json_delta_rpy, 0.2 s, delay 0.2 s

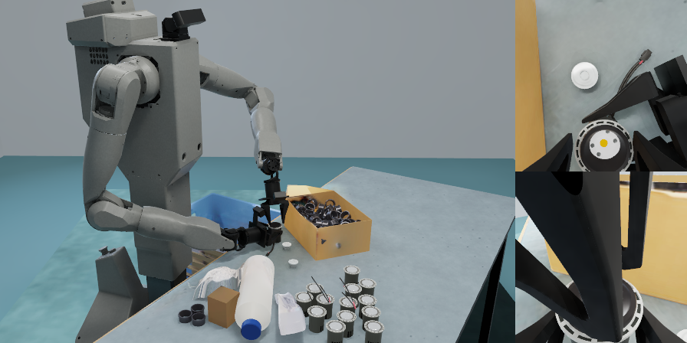R 419 101 44, 55 82 -11, 83 -56 0, 52. L 425 95 86, 25 -38 -89, -83 -55 0, 50. Camera 952 -1598 929, -31 89 -34, 94 33 0

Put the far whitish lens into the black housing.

{"right": {"grip": 0.49}, "left": {"position": {"x": 6.4, "y": -4.4, "z": 13.4}, "rotation": {"roll": -0.1, "pitch": 0.1, "yaw": -0.1}, "grip": 0.56}}
